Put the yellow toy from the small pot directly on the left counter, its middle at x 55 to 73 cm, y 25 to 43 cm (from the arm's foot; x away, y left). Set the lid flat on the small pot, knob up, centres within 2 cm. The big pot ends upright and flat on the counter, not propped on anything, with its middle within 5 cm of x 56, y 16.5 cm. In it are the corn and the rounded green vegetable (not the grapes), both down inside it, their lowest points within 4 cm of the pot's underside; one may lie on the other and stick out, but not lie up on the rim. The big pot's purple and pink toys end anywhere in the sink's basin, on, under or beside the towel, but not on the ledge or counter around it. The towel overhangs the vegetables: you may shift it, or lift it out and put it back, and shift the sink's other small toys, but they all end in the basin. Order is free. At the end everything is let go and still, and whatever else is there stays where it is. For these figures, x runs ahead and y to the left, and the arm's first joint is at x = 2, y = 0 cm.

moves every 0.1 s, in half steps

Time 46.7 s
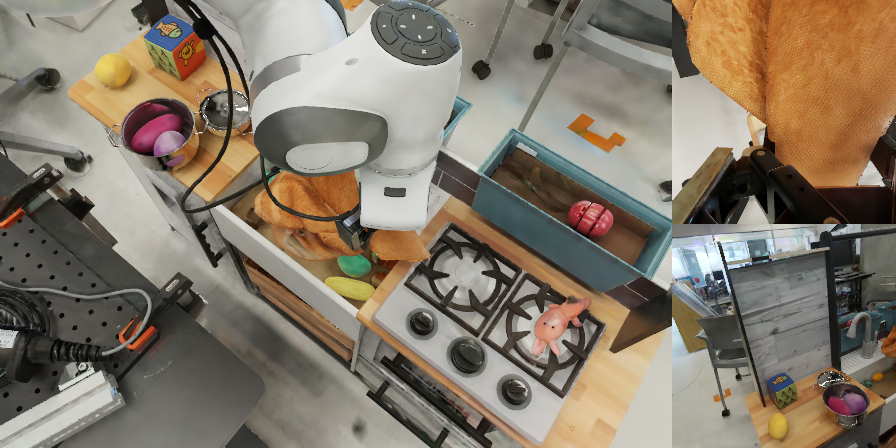C564 R515656327501600500575499566066e424518303

R648472394497554501490
R667490406497562501490
R676504417498562499490
R679514425498562499490
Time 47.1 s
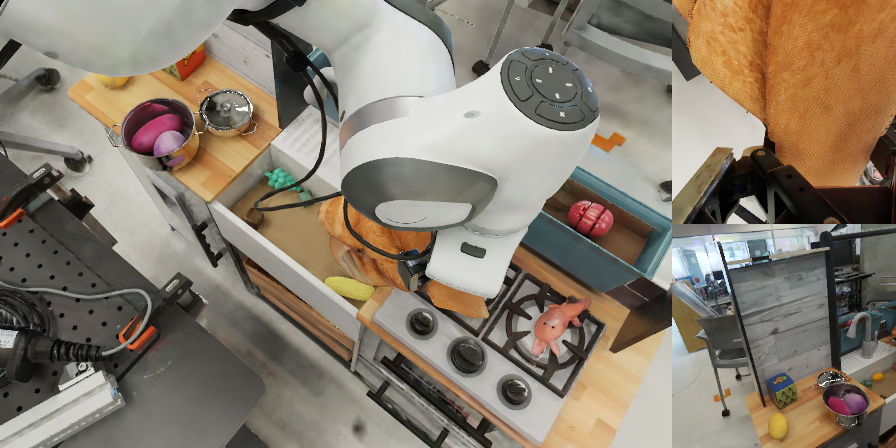C564 R537650307499600501592500538066e434525295

R665524436496554500490
R652530445496548500490
R617548470496534500490
R586562489496522498490
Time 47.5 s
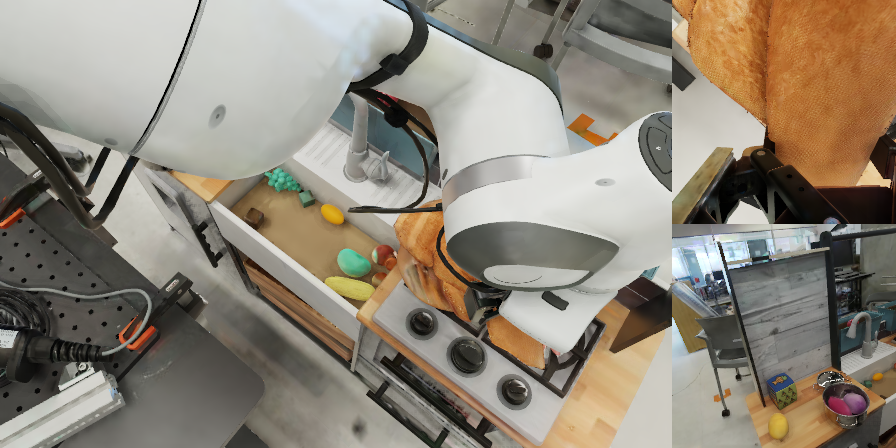C564 R554653296499600501599501515066e444540288

R553566506496512498490
R531560515496506498490
R514546518
R506532514
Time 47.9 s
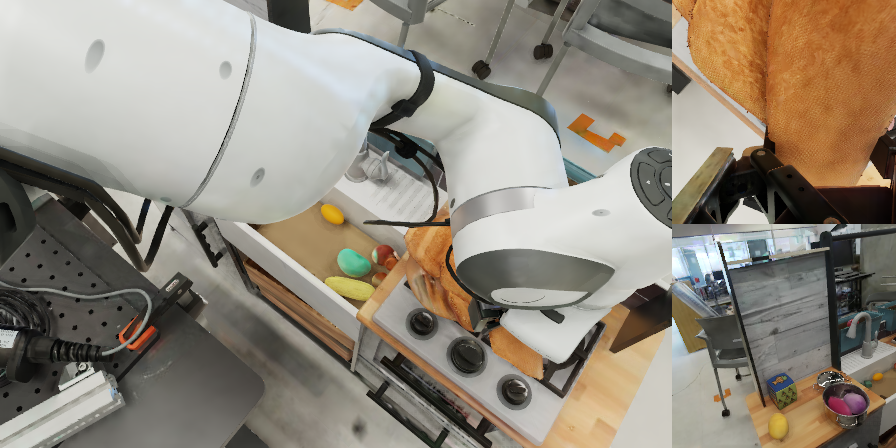C564 R556661295499600500599501512065e446549286

R508518511
R510514512
R510514512
R511514510
R511512510499502497523
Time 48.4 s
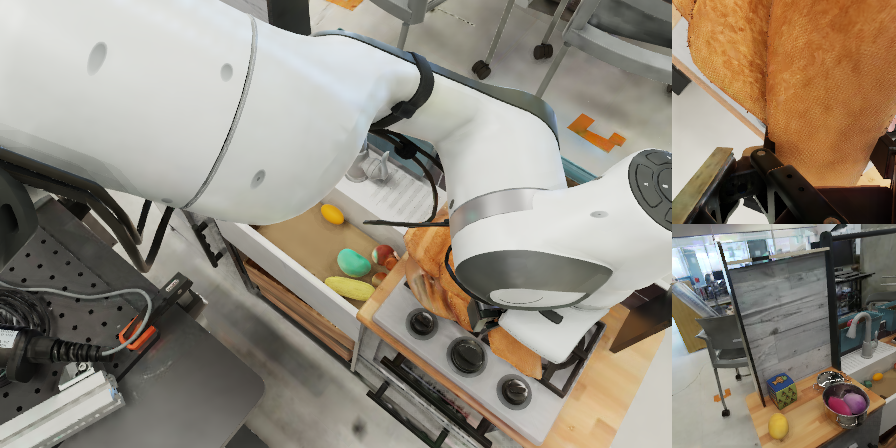C564 R556661295498600500599502512065e446550286

R511512510499502497523
R511512510499502497523
R510508507497500496516
R511502505498500499508
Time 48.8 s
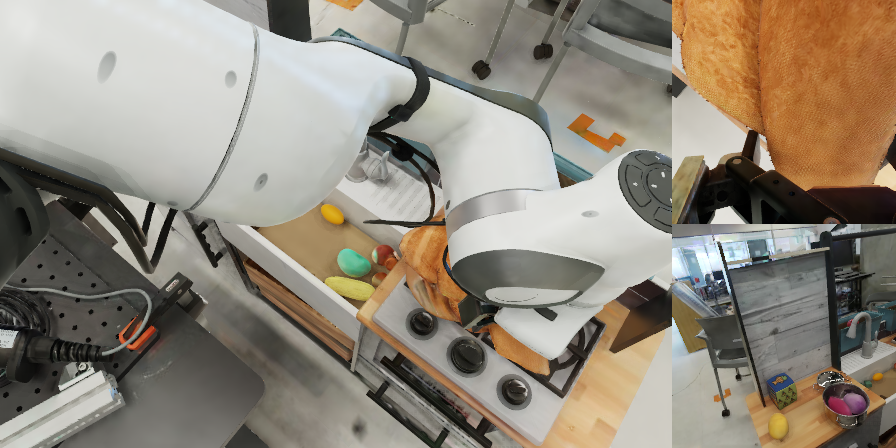C564 R557663297499600500599501511088e446551286

R508496502
R506492496
R502492492
R497494492
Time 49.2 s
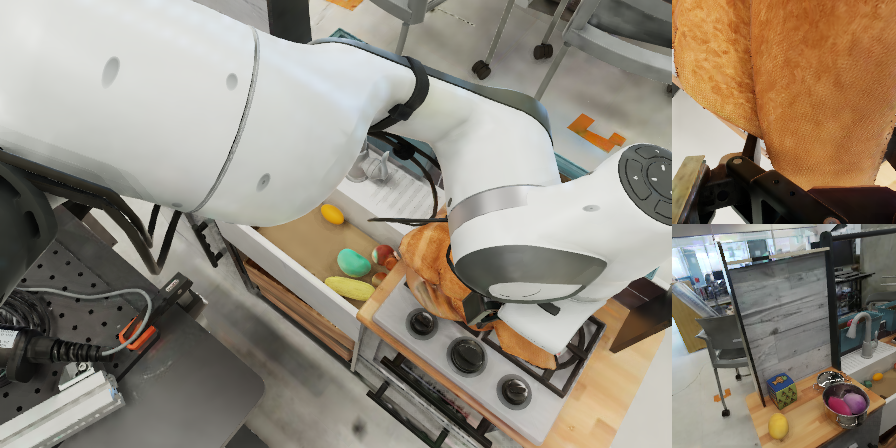C564 R558663297500600499599500511088e446553286

R495496493
R495498496
R496500498
hold
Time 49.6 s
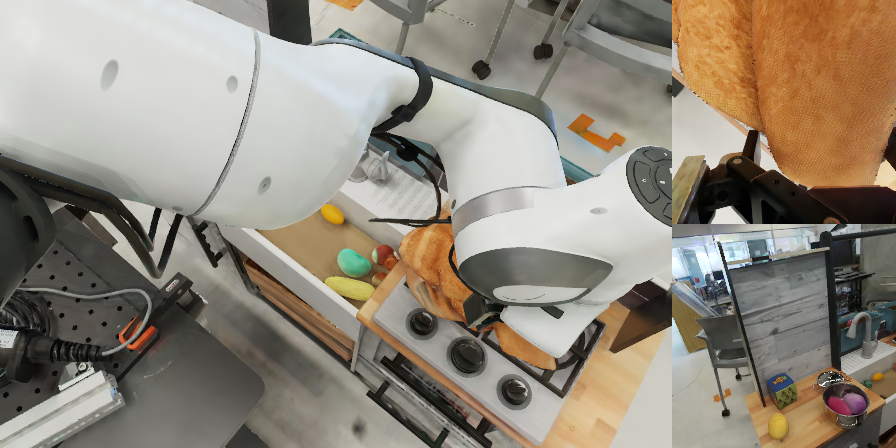C564 R558663297499600500599501511088e447553285

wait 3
R494472499
R488442497
R448408497498494499500
R404380500496490498500
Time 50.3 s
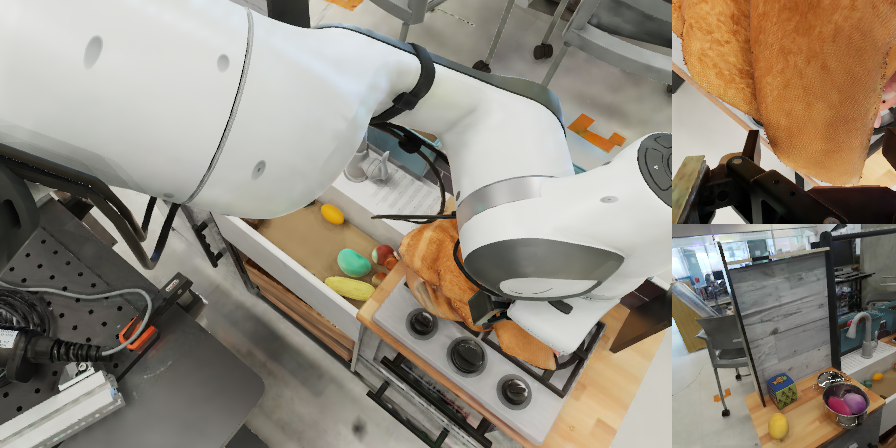C564 R559659296500600499599500512088e446550286

R353390519496482500500
R309408535496476500500
R281454555494474504490
R265500556492474507490
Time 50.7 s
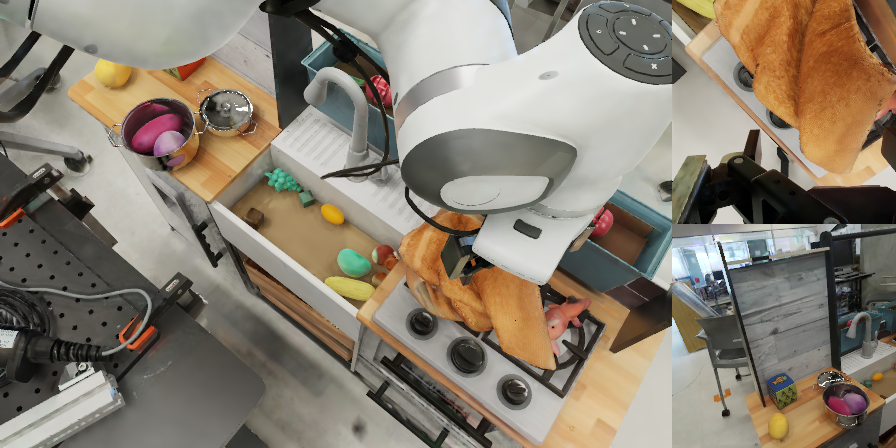C564 R545641307505600496597496524082e433526297

R272530555490474506491
R304526569491472500500
R317512577492472498500
R322502582493474496500
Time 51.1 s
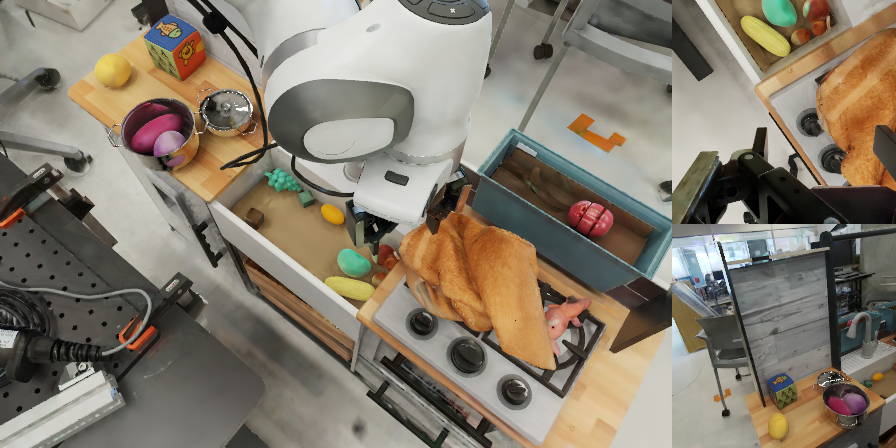C564 R521647319504600491593500536078e421516305

R321498584494474495491
R322500582494474495491
R320502581495474496493
R323504578495476496500
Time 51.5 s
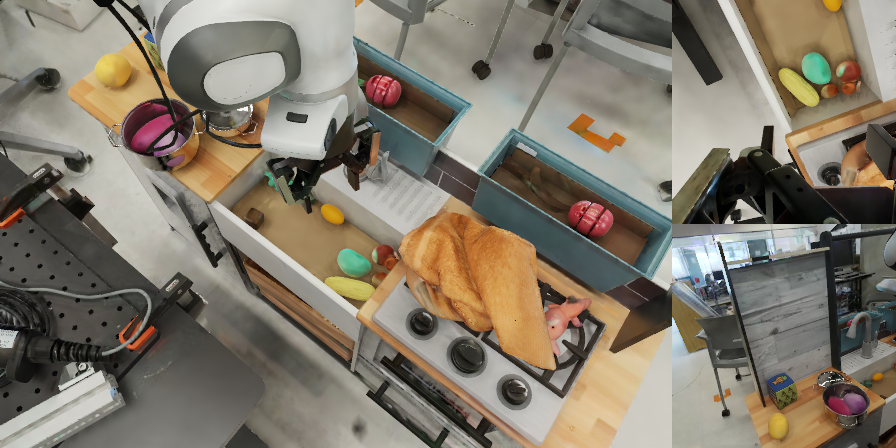C564 R495650338508599487587500550068e406510312

R328506578496476494500
R332506578495476493500
R334508579494474495492
R338508581494474495492
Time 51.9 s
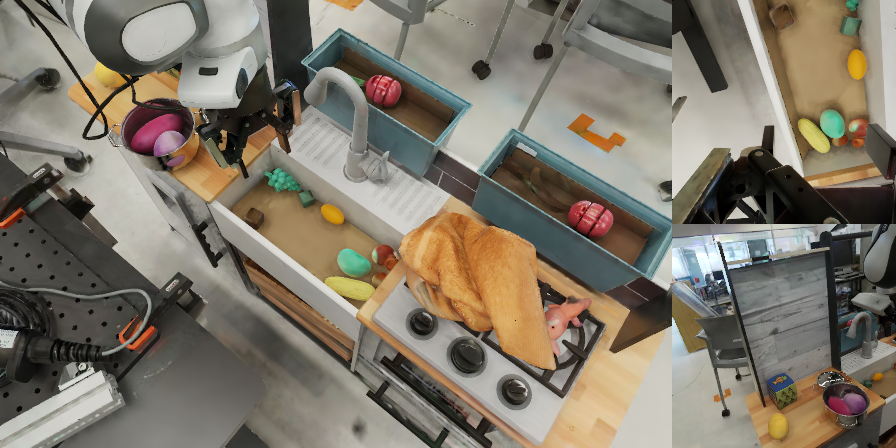C564 R471653355512598484579501561064e393509318

R342510581495476496494
R349514582496478494500
R359522578496482494500
R366530573495484496500
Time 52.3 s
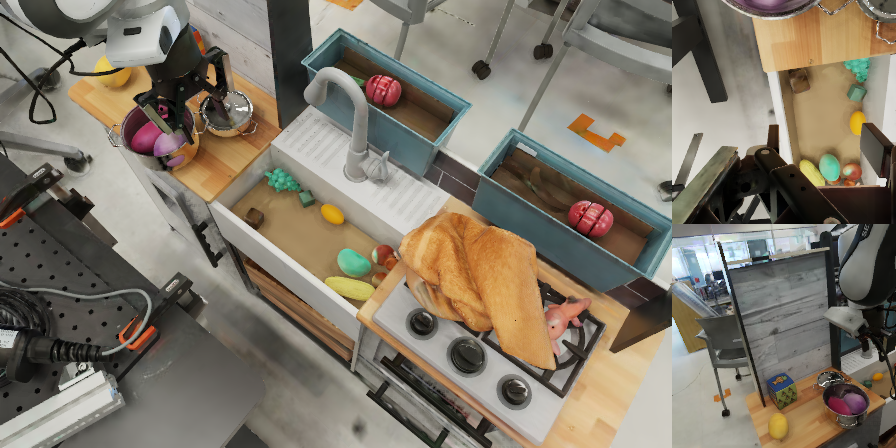C564 R451655369515597483572501569061e381509321

R385532566497488496500
R401534561496492498500
R423530549
R436526540
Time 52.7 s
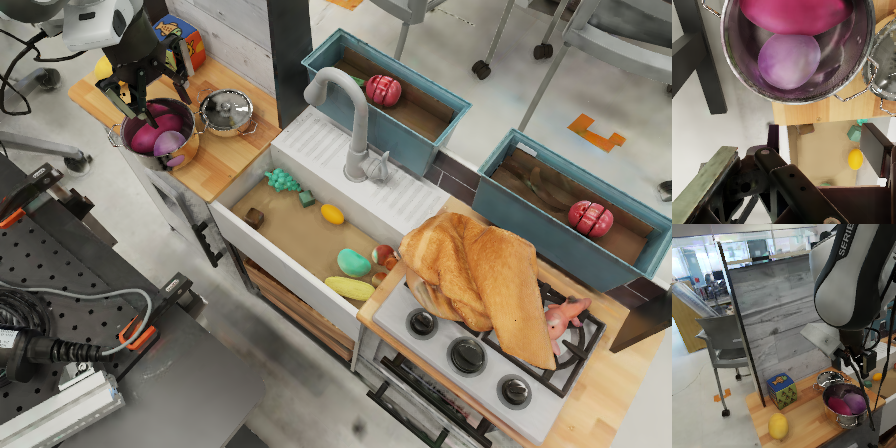C564 R433660381517597483568501573061e372513325

R452520521
R461514507
R472508498
R479504492
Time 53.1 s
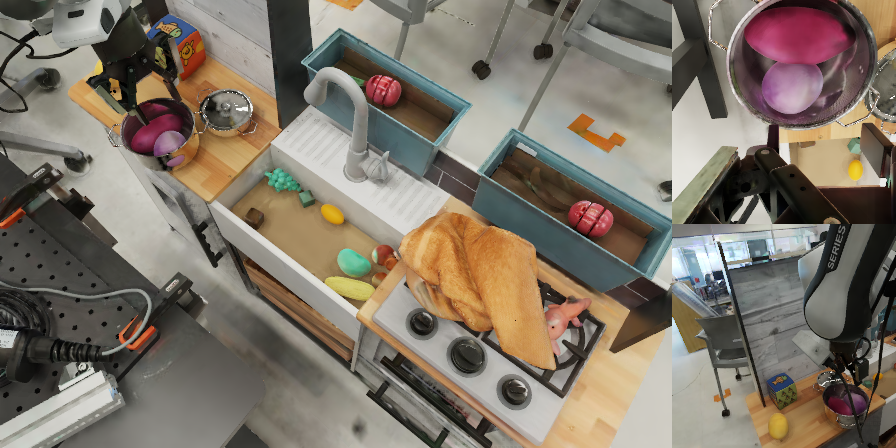C564 R429663383518597482568500573061e370516326

R484500492
R486500493
R486500493
R487500491
R487500491
R488498492
